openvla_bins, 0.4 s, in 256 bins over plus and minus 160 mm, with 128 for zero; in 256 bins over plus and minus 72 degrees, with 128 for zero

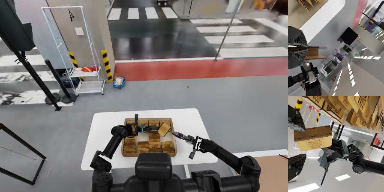R 236 302 1108, -90 -33 30, -15 -41 -90, 49. L 125 270 1148, 99 -3 14, 14 3 -99, 3. Camera 1249, -1 -69 -72

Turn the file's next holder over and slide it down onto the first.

122 125 129 149 125 134 134 121 127 127 114 140 116 0
